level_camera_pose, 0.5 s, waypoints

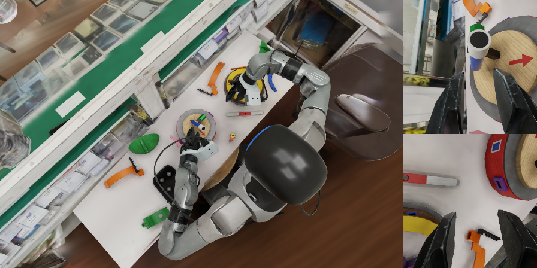R 111 825 331, -39 86 -33, -87 -46 -17, 37. L -25 808 206, 13 42 90, 46 77 -43, 24. Camera 919, 0 97 24, 100 0 0
R528706333461586467413454483037 L494702302513542590546577457024

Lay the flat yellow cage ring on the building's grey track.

R546710341500600499406499467039 L494702302513542590546578457023
